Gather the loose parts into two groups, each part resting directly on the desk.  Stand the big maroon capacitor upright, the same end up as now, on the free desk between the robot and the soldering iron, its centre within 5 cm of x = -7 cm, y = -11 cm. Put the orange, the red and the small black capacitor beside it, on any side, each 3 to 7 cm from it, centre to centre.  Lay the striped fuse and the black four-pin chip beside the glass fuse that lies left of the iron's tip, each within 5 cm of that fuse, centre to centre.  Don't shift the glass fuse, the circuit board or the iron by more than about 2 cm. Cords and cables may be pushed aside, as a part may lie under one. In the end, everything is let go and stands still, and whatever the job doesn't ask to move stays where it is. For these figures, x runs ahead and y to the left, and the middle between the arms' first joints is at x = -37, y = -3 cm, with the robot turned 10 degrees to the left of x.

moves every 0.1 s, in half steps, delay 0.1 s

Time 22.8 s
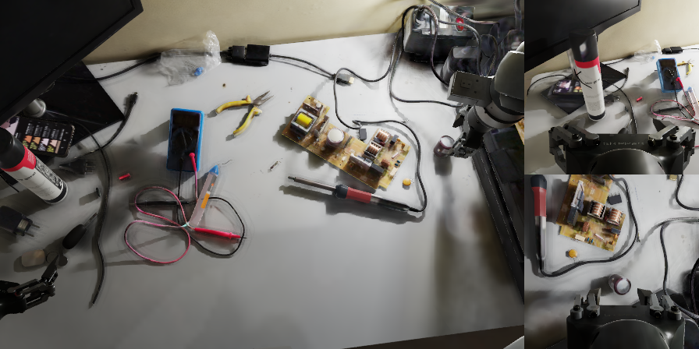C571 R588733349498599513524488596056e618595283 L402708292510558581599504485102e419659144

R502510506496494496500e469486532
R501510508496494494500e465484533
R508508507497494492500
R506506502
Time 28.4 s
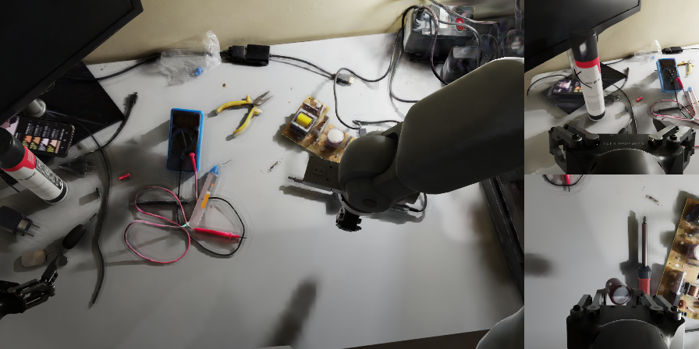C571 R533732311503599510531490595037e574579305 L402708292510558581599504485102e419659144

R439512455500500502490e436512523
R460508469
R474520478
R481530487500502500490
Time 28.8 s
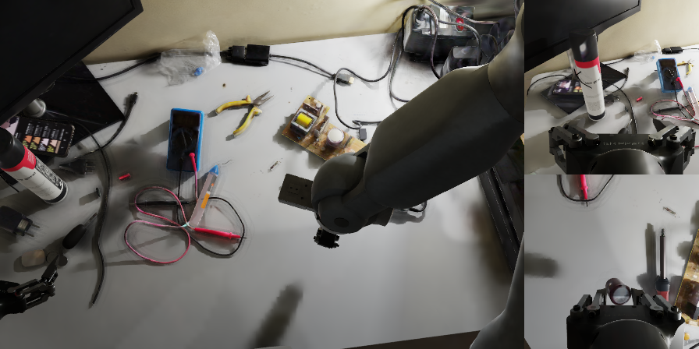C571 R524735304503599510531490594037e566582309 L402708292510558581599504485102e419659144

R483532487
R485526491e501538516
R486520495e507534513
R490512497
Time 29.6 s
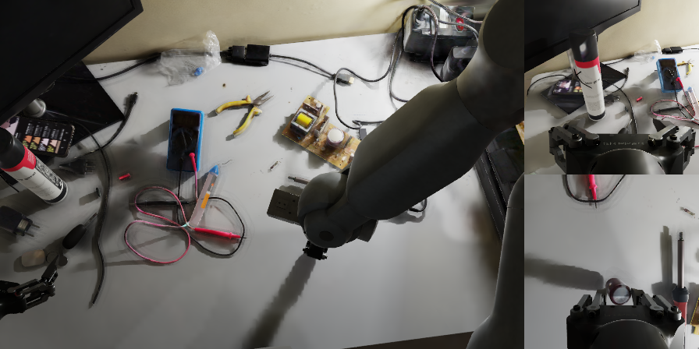C571 R521743302503600509532490594037e565592313 L402708292510558581599504485102e419659144

R498512502e512520505
R496510500
R498504502500502500521
R498502502500502500521
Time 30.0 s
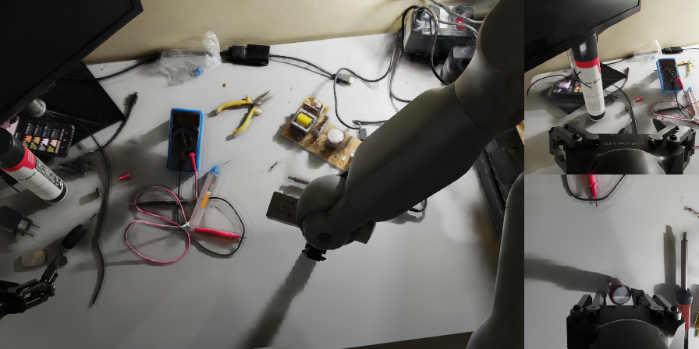C571 R521745301503600509532490594037e565595314 L402708292510558581599504485102e419659144

R498500502500500500519
R498500502500500500507
hold
hold
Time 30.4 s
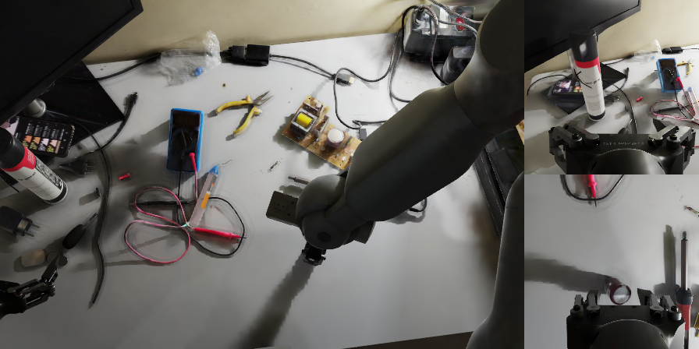C571 R521745302503599510533490594056e565594314 L402708292510558581599504485102e419659144

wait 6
R500474500
R500450500
R521454518500498502500
R548472532
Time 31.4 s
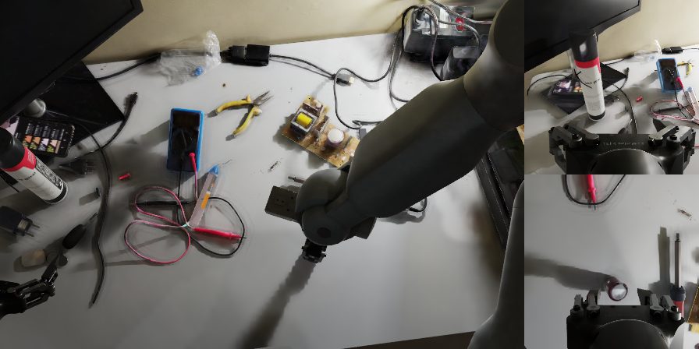C571 R521738303502600509531491595056e568589311 L402708292510558581599504485102e419659144

R561482537498500500500
R559488537498500500471e518456475
R563492545498498500471e506456476
R570494550498498500479
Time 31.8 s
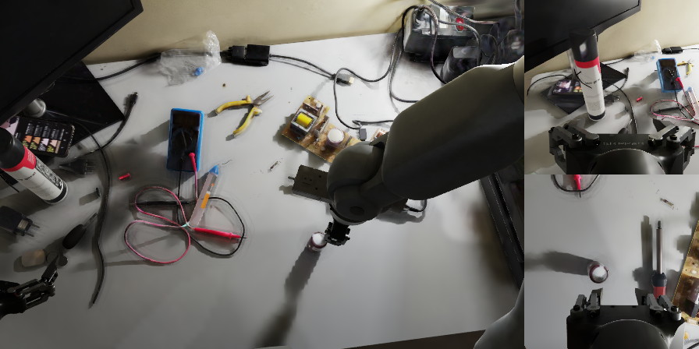C571 R533736309502600506529494595033e575582307 L402708292510558581599504485102e419659144

R547496536500500500495
R548496532e499478488
R554494534498498502500e497474486
R571492548498498498500
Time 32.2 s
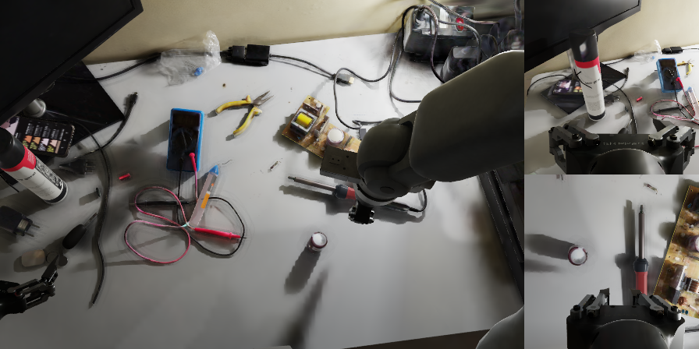C571 R542735316500600504528496596029e577577304 L402708292510558581599504485102e419659144

R547496536
R546498534500500500500
R553498536498496502500
R571496548498498500500
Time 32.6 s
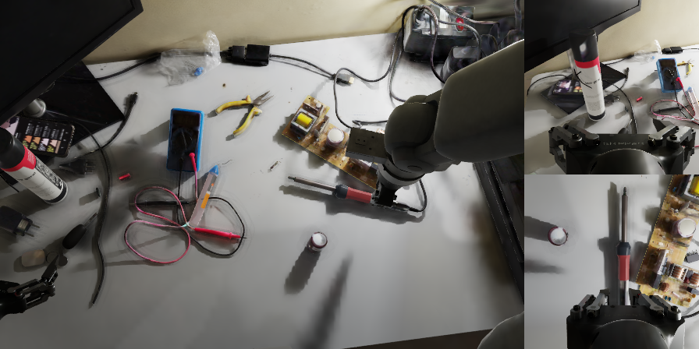C571 R552734322500600503525497597029e578575302 L402708292510558581599504485102e419659144

R548496534
R540508529
R536518525498498502500
R540522523
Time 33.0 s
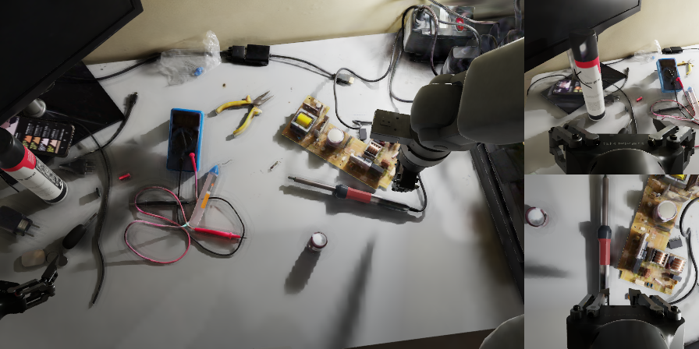C571 R561736328500600501524499597029e581576302 L402708292510558581599504485102e419659144

R535518521
R525514514498500500500
R517514509
R513514509
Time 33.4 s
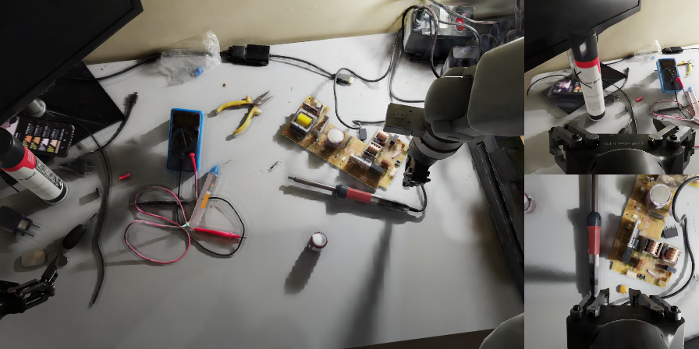C571 R565739332500600500524500597029e582580303 L402708292510558581599504485102e419659144

R512514503
R512514503500498502500e514514501
R510512503
R508510505
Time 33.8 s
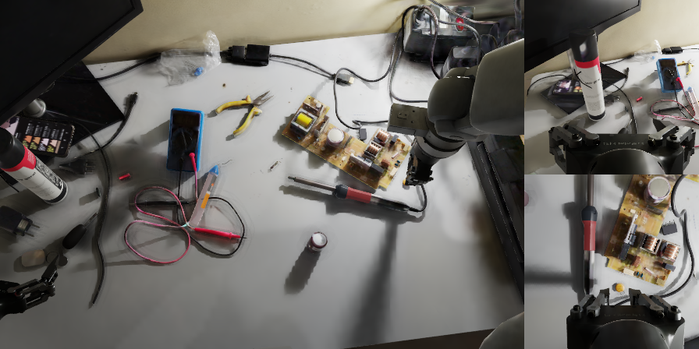C571 R567741332500600500523500597029e583582304 L402708292510558581599504485102e419659144

R506510504
R506508502
R502504500
hold
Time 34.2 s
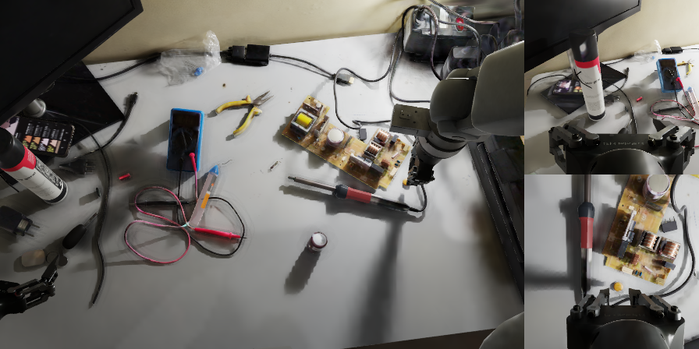C571 R568742333499600500523500597029e584584304 L402708292510558581599504485102e419659144

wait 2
R502506500
R502510500
R502512500
R500512502
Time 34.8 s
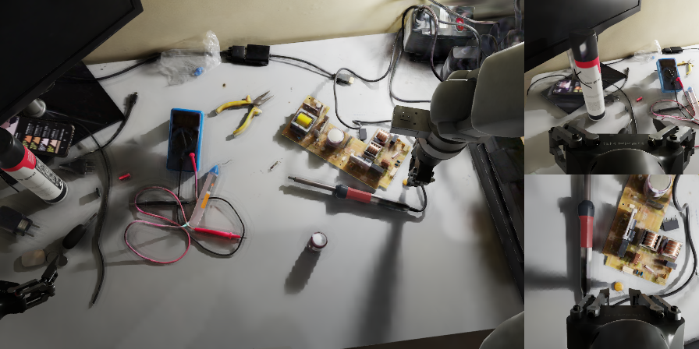C571 R568744333499600500523500597029e584585305 L402708292510558581599504485102e419659144

R500512502
R500510502
R500510502
R498512502
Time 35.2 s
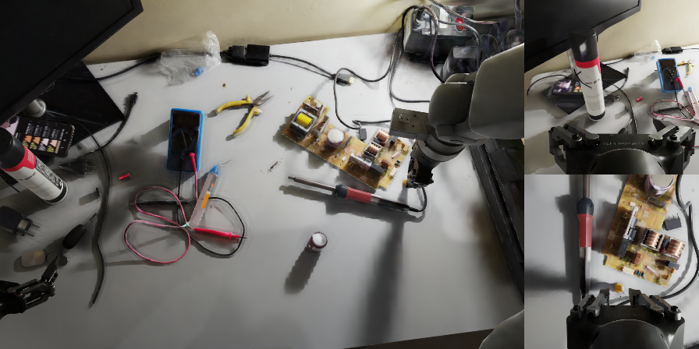C571 R568746333499600500523500597029e584587306 L402708292510558581599504485102e419659144

R498512500
R498510500
R500508502
R500506502
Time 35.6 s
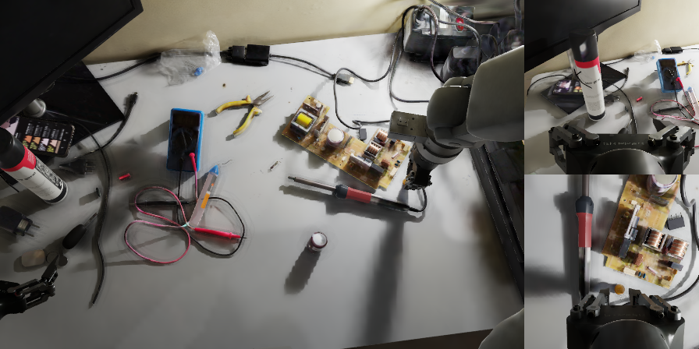C571 R568748333499600500523500597029e583588306 L402708292510558581599504485102e419659144

R500506502
R498508502
R498508502
R500500500
